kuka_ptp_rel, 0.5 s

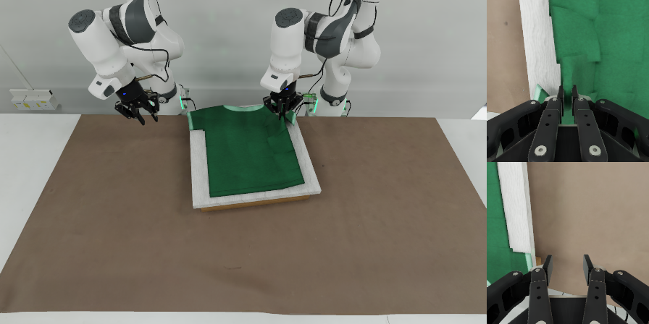R joints 13 -28 -11 -139 7 111 -6, 398 -343 206, -2 21 -98, 14 -97 -21, 44. L joints -20 -16 -23 -127 -3 111 -46, 354 105 190, 0 7 -100, 14 -99 -7, 12. Camera 1059 -38 880, -59 1 -81, 0 100 2

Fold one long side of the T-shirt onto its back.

R: PTP_REL {A1 0.00, A2 0.00, A3 0.00, A4 -0.03, A5 0.00, A6 0.08, A7 0.00}
L: PTP_REL {A1 -7.58, A2 28.36, A3 -7.22, A4 25.35, A5 18.64, A6 -16.42, A7 -18.65}
L: GRIP(0.4)
